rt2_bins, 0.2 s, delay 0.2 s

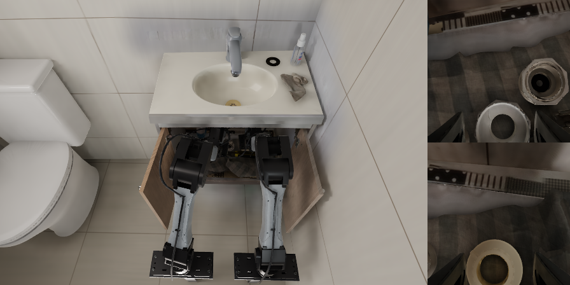R 547 -115 367, 61 6 -79, 12 -99 2, 53. L 509 25 369, 63 -12 -77, -18 -98 0, 56. Camera -114 13 1293, 57 3 -82, 3 -100 -2

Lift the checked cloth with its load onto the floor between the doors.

0 121 114 131 120 133 124 137 126 145 129 139 135 134 137
